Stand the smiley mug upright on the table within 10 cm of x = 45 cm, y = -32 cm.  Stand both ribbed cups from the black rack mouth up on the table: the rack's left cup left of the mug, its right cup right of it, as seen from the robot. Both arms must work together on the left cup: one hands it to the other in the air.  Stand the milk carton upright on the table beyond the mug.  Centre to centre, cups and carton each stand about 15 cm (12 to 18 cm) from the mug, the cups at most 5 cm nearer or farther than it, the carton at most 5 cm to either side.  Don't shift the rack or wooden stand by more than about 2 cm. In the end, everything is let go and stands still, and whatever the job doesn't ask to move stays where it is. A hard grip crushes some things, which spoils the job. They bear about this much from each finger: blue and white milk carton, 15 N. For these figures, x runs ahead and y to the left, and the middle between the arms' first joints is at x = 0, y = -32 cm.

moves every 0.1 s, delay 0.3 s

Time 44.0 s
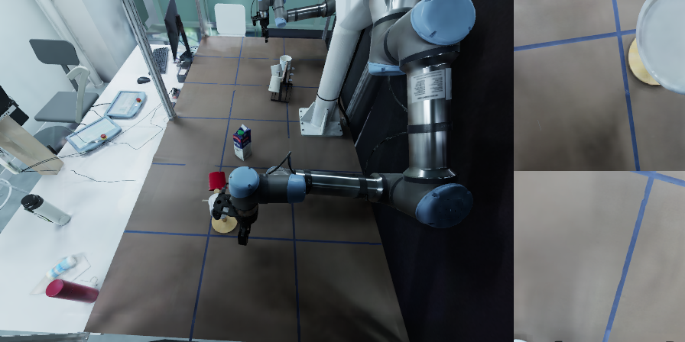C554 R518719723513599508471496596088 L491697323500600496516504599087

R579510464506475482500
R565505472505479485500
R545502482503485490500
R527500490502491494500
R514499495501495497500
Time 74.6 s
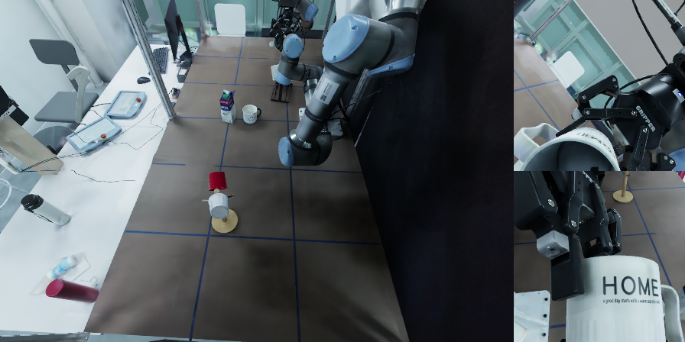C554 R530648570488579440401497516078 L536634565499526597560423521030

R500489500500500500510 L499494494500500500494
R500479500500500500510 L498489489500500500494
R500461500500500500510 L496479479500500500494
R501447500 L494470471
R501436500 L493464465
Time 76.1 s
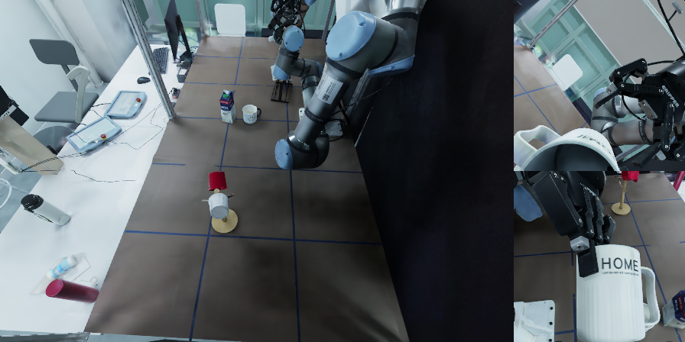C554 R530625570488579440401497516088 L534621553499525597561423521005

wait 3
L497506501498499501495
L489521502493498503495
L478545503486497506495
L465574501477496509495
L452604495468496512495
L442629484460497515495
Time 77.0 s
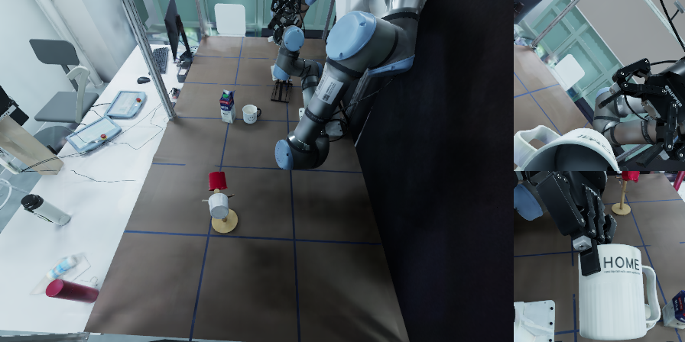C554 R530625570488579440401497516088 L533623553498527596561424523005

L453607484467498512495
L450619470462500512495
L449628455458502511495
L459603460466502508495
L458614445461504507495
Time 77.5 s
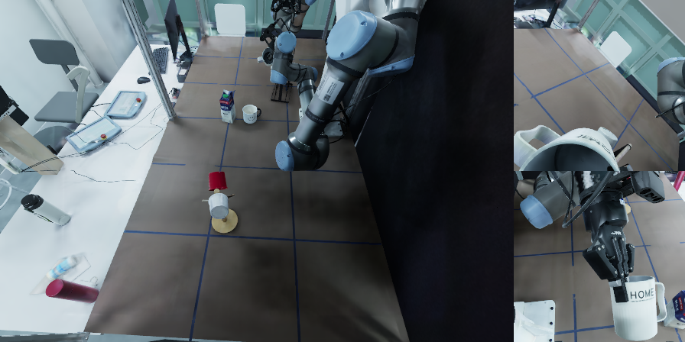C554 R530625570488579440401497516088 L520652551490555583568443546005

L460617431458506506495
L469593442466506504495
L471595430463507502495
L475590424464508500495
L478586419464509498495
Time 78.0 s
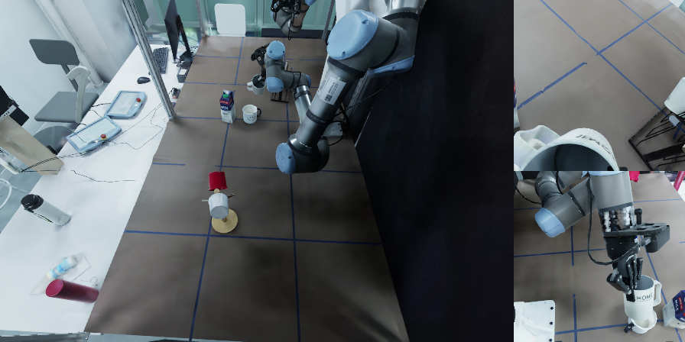C554 R530625570488579440401497516088 L505690535486584552574474562005

L483574422467508497495
L488556437474507497495
L493536457483504498495
L496521474490503499495
L498511486495501499495
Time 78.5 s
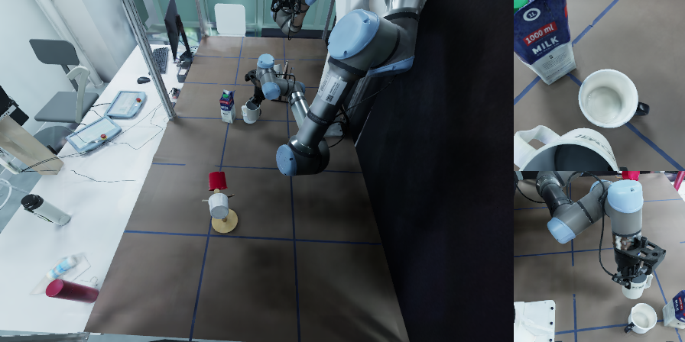C554 R530625570488579440401497516088 L499714513490597520579496561005

L498506493
L499503496
L499502498
hold
hold
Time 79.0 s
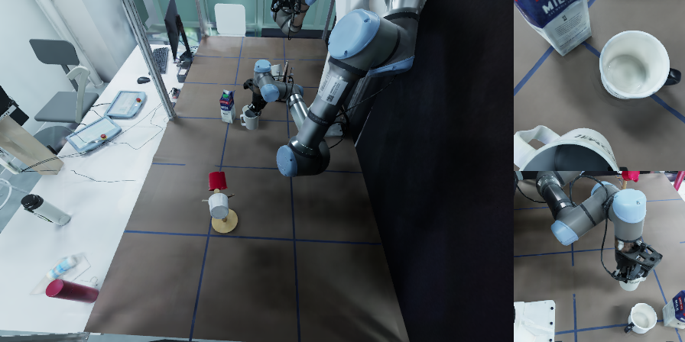C554 R530625570488579440401497516088 L498719507491599512580500560005

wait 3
R495510504503500499500
R483539514510501496500
R468581534521501490500
R458626561533502483500
R465611556529501485500
R470637582535500479500
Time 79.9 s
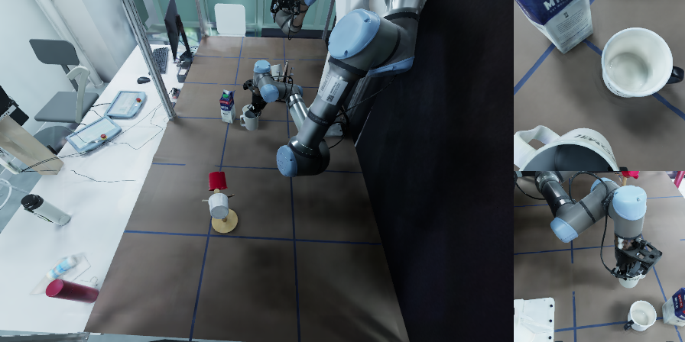C554 R529628571489581442401498516088 L498720506492599511580500560005

R483603566526500483500
R491624593530499476500
R498593574522500481500
R508609599526499475500
R510581578520500480500
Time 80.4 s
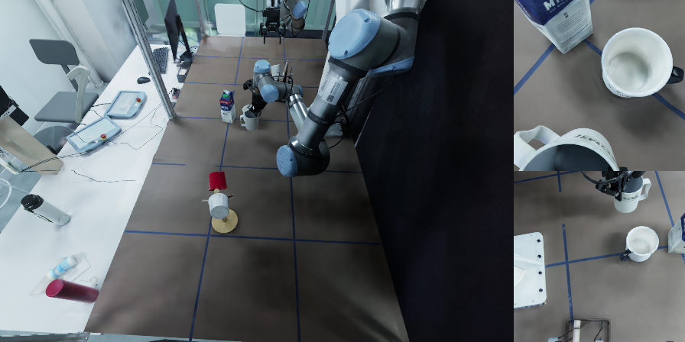C554 R518663589503596471402509518088 L498720506492599512580500560005

R520589596522500476500
R527584599521500475500
R524565579516500480500
R523550566512500483500
R517531542508500489500
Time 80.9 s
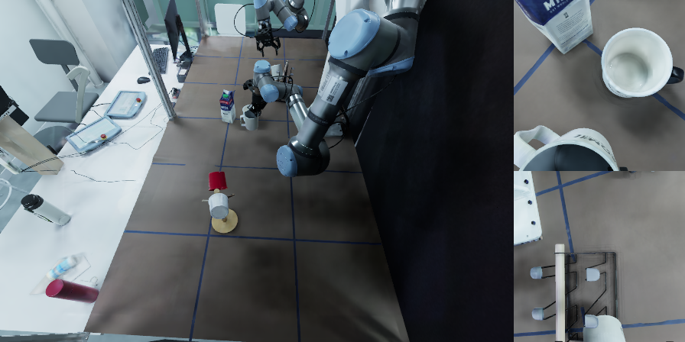C554 R519692615525597495406526522088 L498720506492599512580500560005

R511518525504500493500
R507510514502500496500
R504505507
R503503503
R502502502
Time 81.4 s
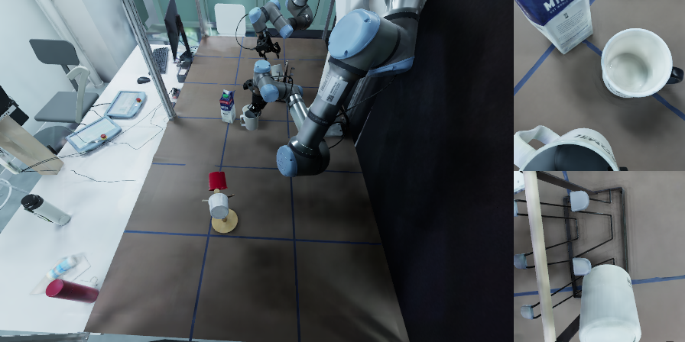C554 R525706634540591507411538526088 L498720506492599512580500560005

hold
hold
hold
hold
hold
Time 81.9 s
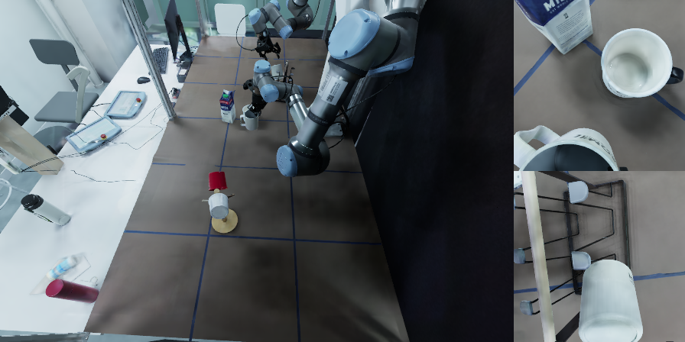C554 R525707635541591507411538526088 L498720507492599512580500560005

hold
R501505499501500500500 L500504500
R504510499501499501500 L500508500
R506515500502498501500 L500512500
R508518501502498501500 L499515500
R508520501 L499517499
R509521502 L499518499
R509521502 L499518499
R509521502 L499518499
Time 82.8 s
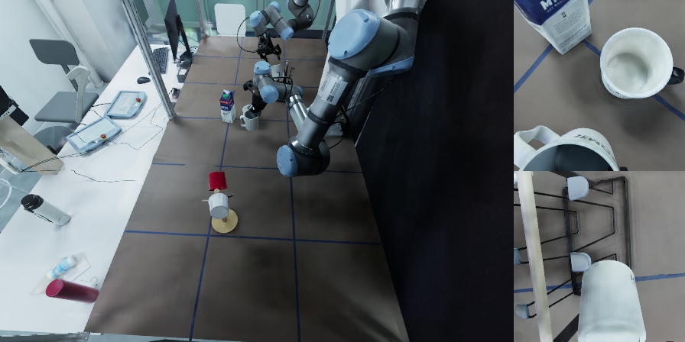C554 R527711634541591509411538525088 L498722507492599512580500559005

R509521503 L499518499499500499495
R509521503 L500518498
R509521503 L500518498
R509521503 L500518499
R510521503 L500518499
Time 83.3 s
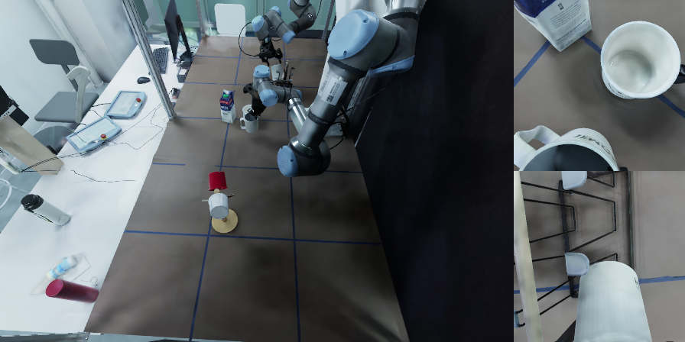C554 R530717635541591510411537525088 L498727507492599512580500559005

R510521503 L500518499
R508519503 L499518498
R507516502 L500518498
R505512502 L500517498
R503508501 L500516498
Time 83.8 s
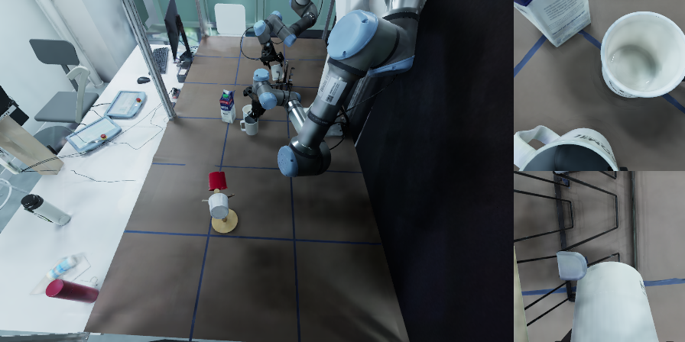C554 R532723636541591510411537525088 L498731507492599511581499559005

R502505501500500500460 L500513498500500499531
R501502501500500500460 L500510498500500499531
R500500501500500500460 L500507498500500499531
R500498501 L500505498500500499531
R501494502500500500460 L500498498500500500524
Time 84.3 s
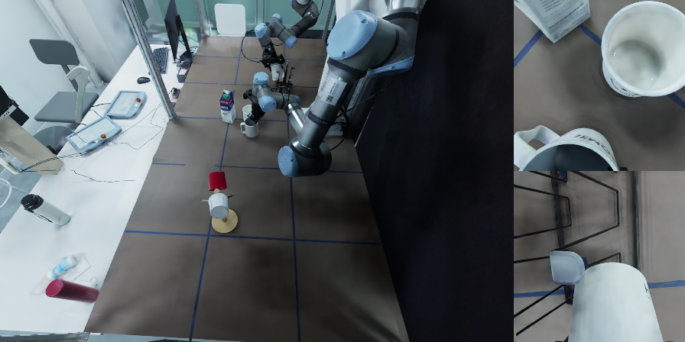C554 R534726636541591510411537525088 L498736507492599511581499559005

R501491502500500500460 L500492498500500500509
R500479505500500500460 L499476499
R498469507 L499461499
R494457511 L500445503502499499500
R491449514 L502433507504499499500
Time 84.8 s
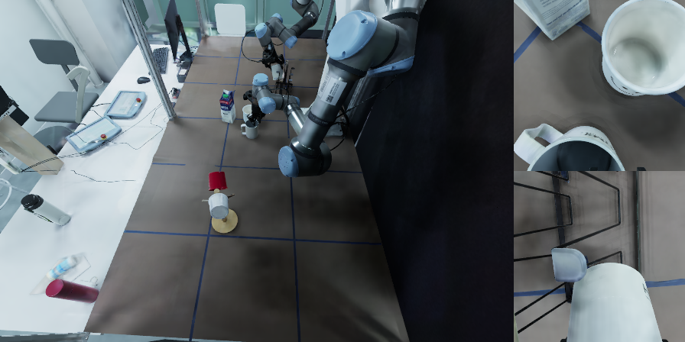C554 R534725636541591510411537525078 L498736507493599512581499559036

R486442517 L506425519511497496500
R484439521 L510420529518495494500
R482439517498500502490 L513420537523494492500
R481440513496500504490 L515421541526494492500
R483445497491500510490 L515426540526494492500
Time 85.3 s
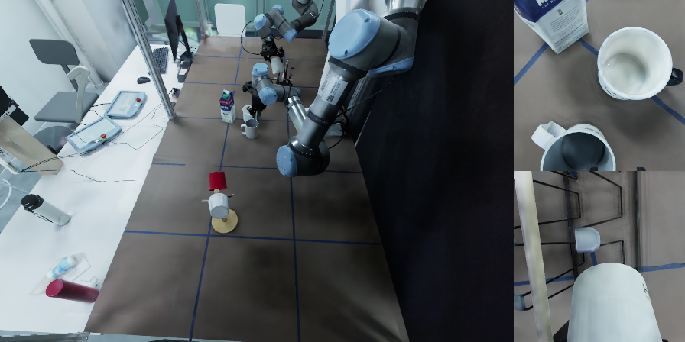C554 R532711641541591510411538525078 L499718509495598517580494560035

R485449483486499515490 L514431538524494492500
R487453471482499519490 L513437535523495492500
R488456464479499522490 L513440533521495493500
R489456460478500523490 L512442533521495493500
R490456458477500524490 L512442533521495493500
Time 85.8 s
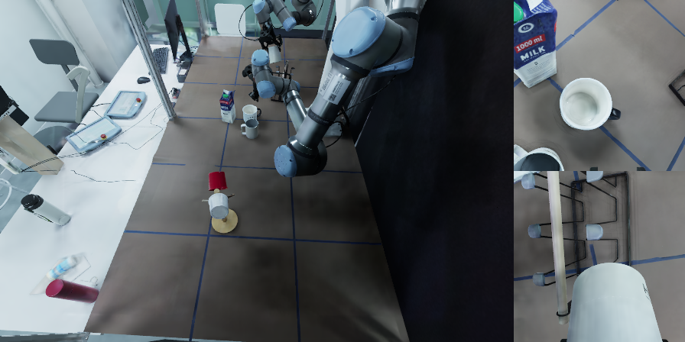C554 R527695641533594502408532522078 L503697521501591541574471561035

R491456457476500524490 L512443532521495493500
R491456456476500525490 L512443532521495493500
R491456456476499525490 L512444532520495493500
R491455456476499525490 L512444532520495493500
R492455455476499524490 L511444532520495493500
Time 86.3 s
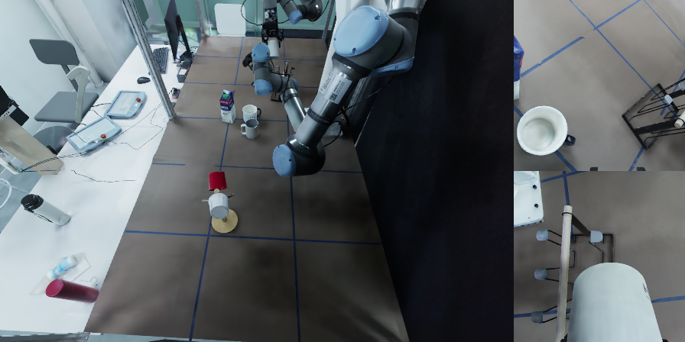C554 R524684630512598482402515516078 L506681530505581559569455557035

R492455455476499524490 L511444532520495493500
R492455456476500524490 L511444531520495493500
R492455456476500524490 L511444531520495493500
R492455456476500524490 L511444531521495493500
R492455456476500525490 L511444532521495493500
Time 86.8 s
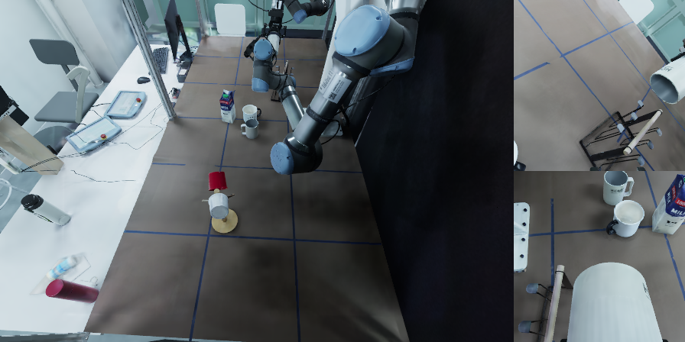C554 R521671616487590458401493514078 L510665540506566575562439549035

R492454456476499525490 L512444532521495493500
R492454456475499525490 L512444532521495493500
R492454457475499524490 L512444532520495493500
R492455457476500524490 L512444532520495493500
R492455458476500524490 L512444532520495493500
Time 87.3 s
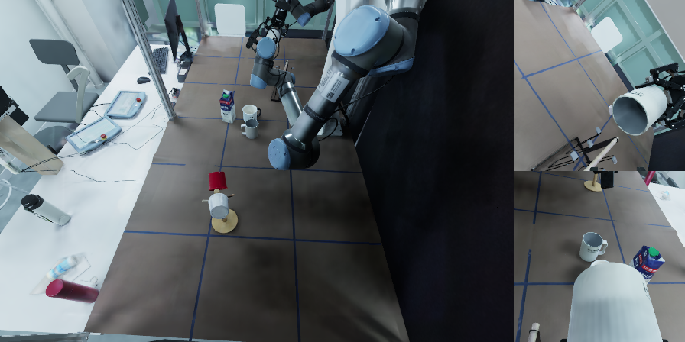C554 R518659603467571438406472518078 L513648550506548587555425537035

R492455458476500524490 L512444531521495493500
R493460463479500521490 L511450527518496494500
R494466469482500518490 L509457524516497495500
R496476479487500512490 L506469516511498496500
R497485487492500508490 L504480511507499497500
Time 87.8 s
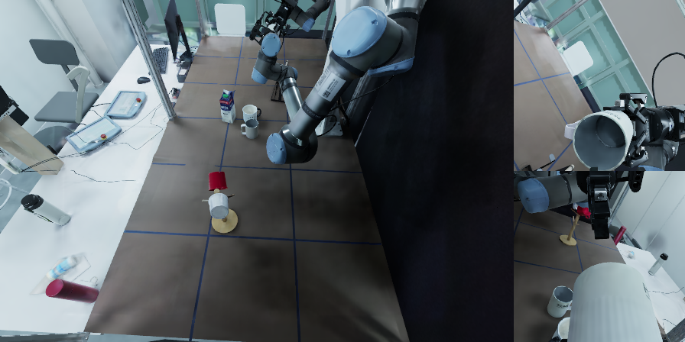C554 R516645590453543423415454527078 L516632559504528596548415523035

R498491493495500504490 L502489506504499498500
R499495496498500502490 L501494503
R499497498 L501496502
L501497501
L501498501
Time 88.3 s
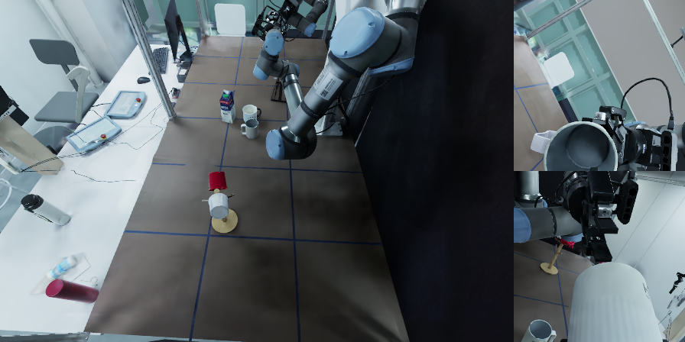C554 R514639584448526418421448533078 L518624564503518598544411515035

hold
hold
hold
hold
hold
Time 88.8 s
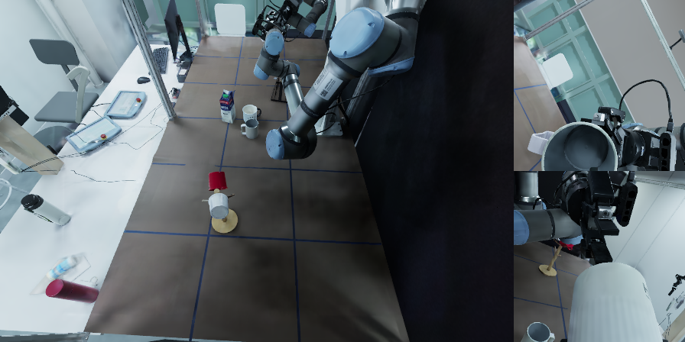C554 R514638583448526418421448533078 L518623564502517599543411514035

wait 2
L500502505
L501503510
L501504515
L501506519
L501506521
L501506522
L501506522
L500505522
L500505522
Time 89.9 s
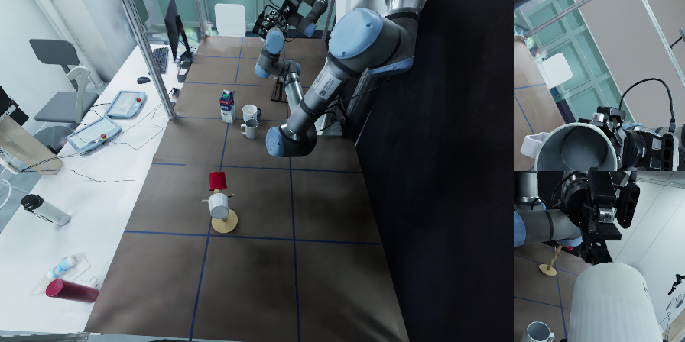C554 R514638583448526418421448533078 L519624569503517599543411514035

L500505522
L500504520
L500504517
L499503512
L499503508
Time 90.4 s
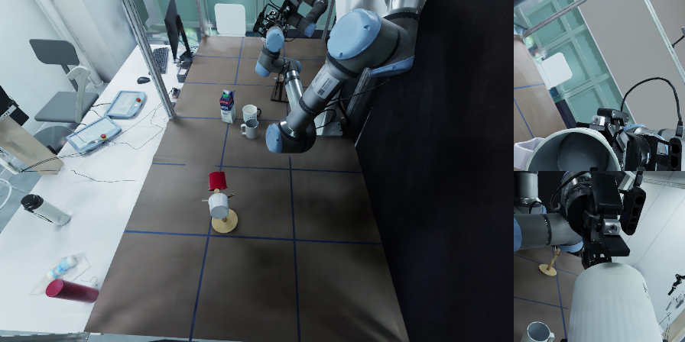C554 R514638583448526418421448533078 L519625575503517599543411514035

L499502505500499500464
L499502504500499500464
L499501503500499500464
L499501502
R500500500500500500514 L499501501500500500473
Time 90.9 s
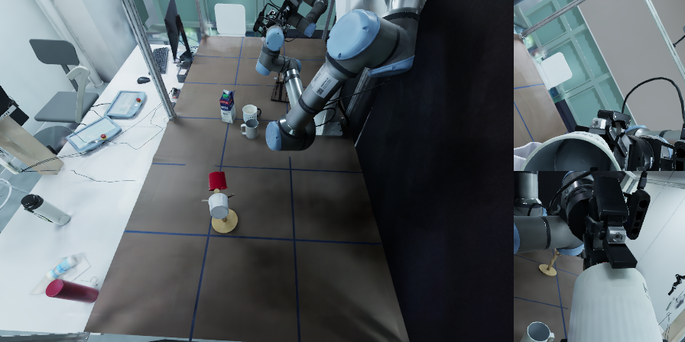C554 R514638583448526418421448533078 L519625578502517599543411514035

R501500501500500500510 L499501500500500500488
R502496503500500500510 L497498496500500500493
R504492506500500500510 L495495492499500500493
R506484510500500500510 L491489484499500500493
R508478514 L488484478
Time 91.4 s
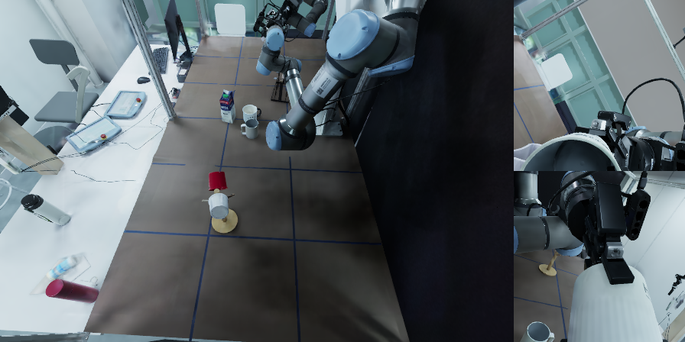C554 R514638583448526418421448533078 L519626579502517599543411514006

R509473517 L486481473
R510471519 L484479470
R508477515 L487483476
R506484511 L491488483
R503491506 L495493489
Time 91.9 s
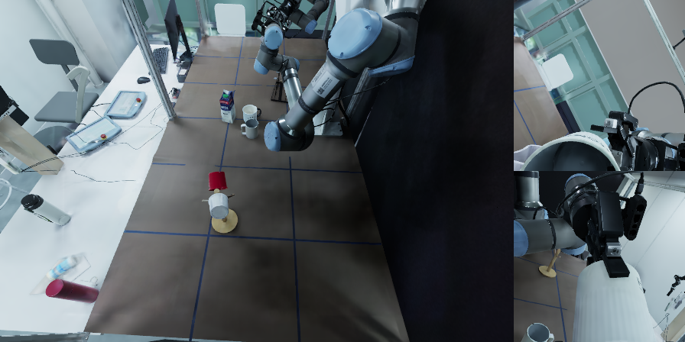C554 R516632587448526418421448533088 L516622574502517598543411515006

R502495503 L497496494
R501498502 L499498496
hold
hold
L501501501
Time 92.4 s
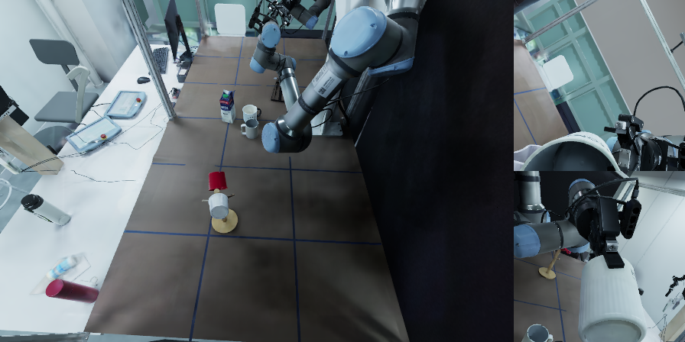C554 R518629589448526418421448533088 L514619570502517598543411515006

L501501502
L501501502
L501501502
L501501502
hold
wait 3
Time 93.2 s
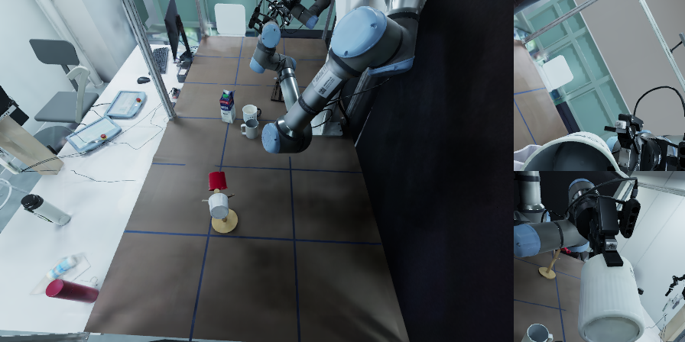C554 R518628590448526418421448533088 L514619570502517598543411515006

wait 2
L497505503
L490518511496498502494
L480538523490496504494
L470564536483493507494
L462592546474492510494
L458619551467492513494
L467599540472494511494
L469615537467496513494
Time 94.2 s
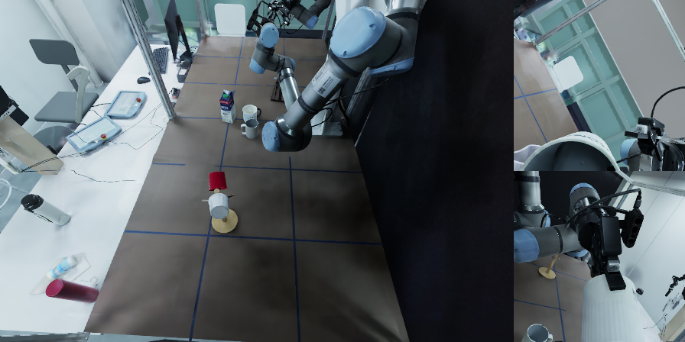C554 R518628590448526418421448533088 L510627575498524597545414523006

L473630531461499514494
L481606522468501511494
L485622516462504513494
L492630506457508513494
L496605502465507510494
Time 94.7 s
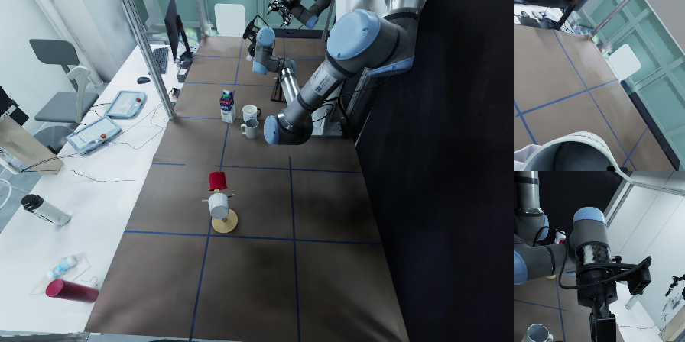C554 R518628590448526418421448533088 L498665588486557581554436555006

L502612494461510510494
L508610485460513509494
L513610477457516508494
L517602472458518506494
L518585471463517504494
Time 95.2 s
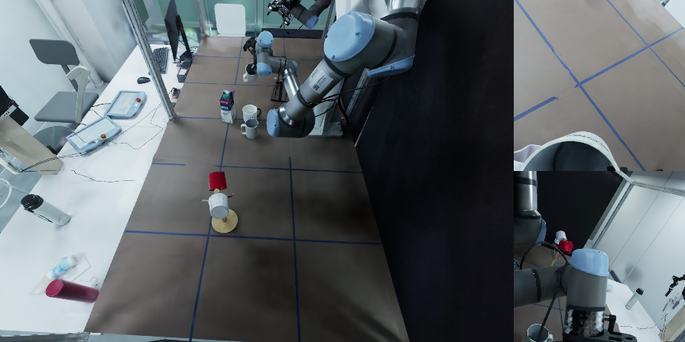C554 R518628590448526418421448533088 L496699590483583554564468570006

L516562476472514502494
L511539483482509501494
L507522490490505500494
L504511495495503500494
L502505498
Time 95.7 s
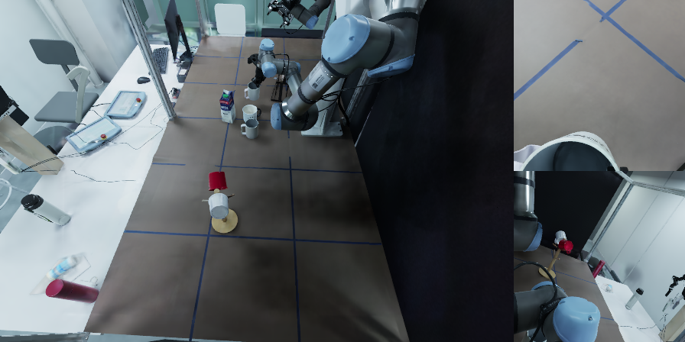C554 R518628590448526418421448533088 L500725583485596524575496566006

L501502499
hold
hold
hold
hold
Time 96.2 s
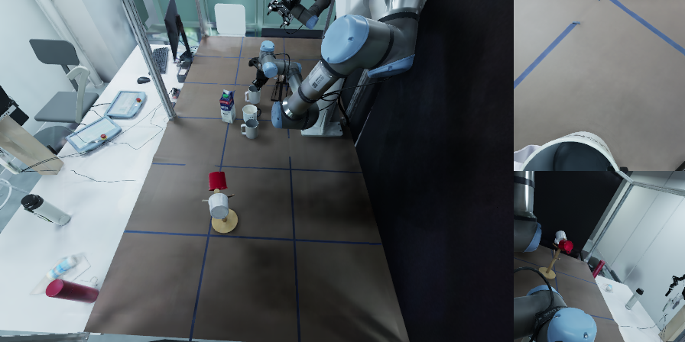C554 R518628590448526418421448533088 L501729581486597518578500563006

L500504501500500498494
L499508501500500496494
L499511502500500496494
L497513502500500496494
L497514501
L497515501
L498514500
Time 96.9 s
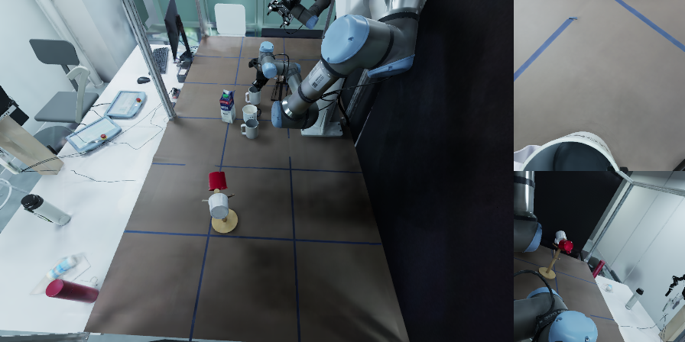C554 R518628590448526418421448533088 L502731581488598518578498563006

L498513500
L498510500500499500530
L499507500500499500530
L499504500500499500530
L500502501500500500530
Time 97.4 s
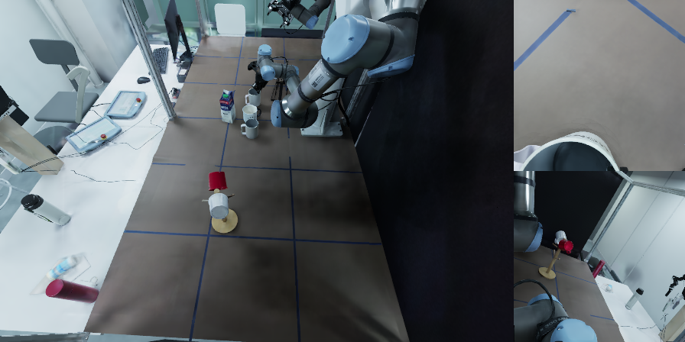C554 R518628590448526418421448533088 L501735581490598517578497563006

L500490501500500500524
L500479500500500500509
L500457499500500500540
L499437498501500500540
L498423489501500500540
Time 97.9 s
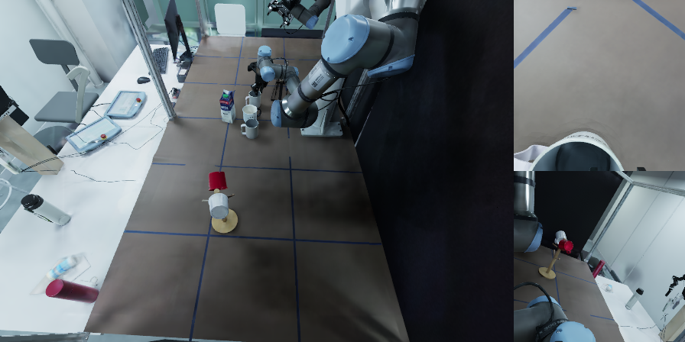C554 R518628590448526418421448533088 L501735581490598517578497563036

L498415480501500500540
L498423476500500500540
L498434473500500500528
L498455478500500500514
L498472484500500500511
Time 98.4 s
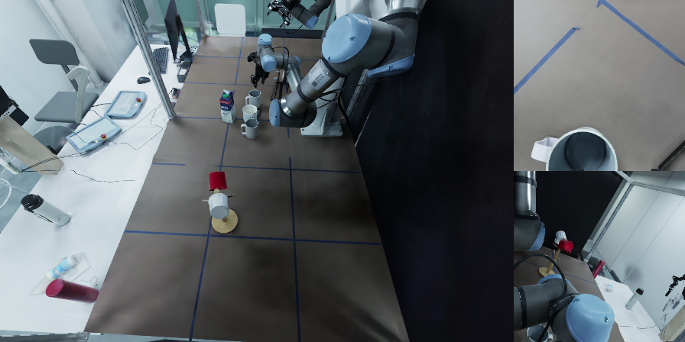C554 R518628590448526418421448533088 L501715579490598518578497563073

L498485490500500500507
L499493494
L499497496
L499499497
L499500498
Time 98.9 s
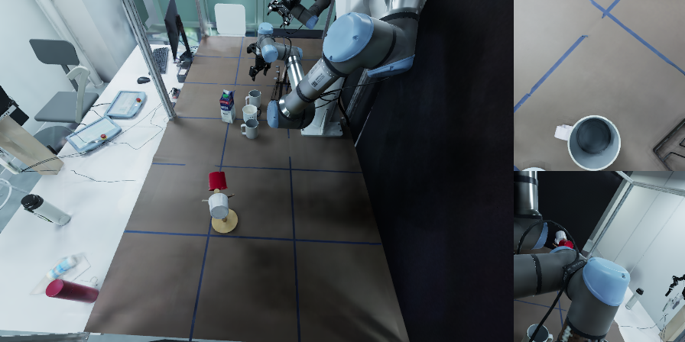C554 R518628590448526418421448533088 L501704575490598518578497563087

hold
hold
hold
hold
hold
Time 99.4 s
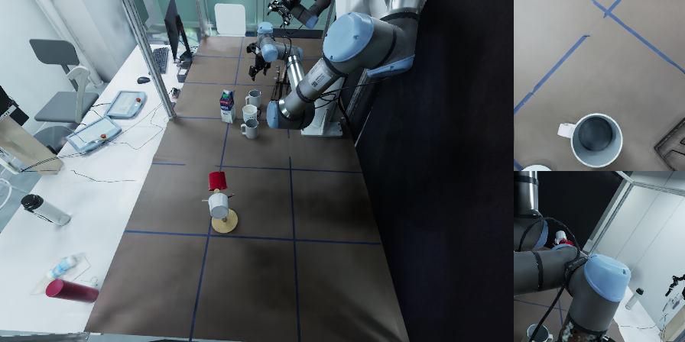C554 R518628590448526418421448533088 L500703574490598518578497563087

hold
hold
hold
hold
hold
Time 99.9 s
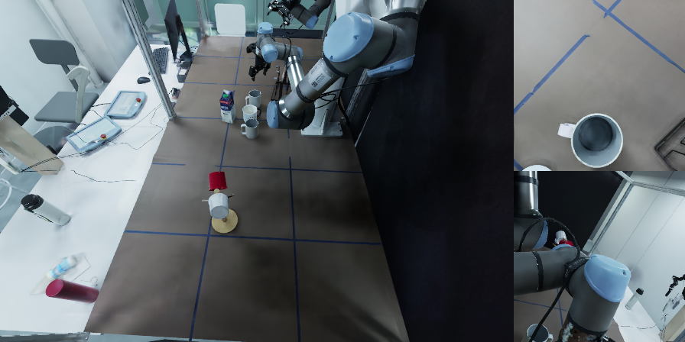C554 R518628590448526418421448533088 L500704574490598518578497563087

hold
hold
hold
hold
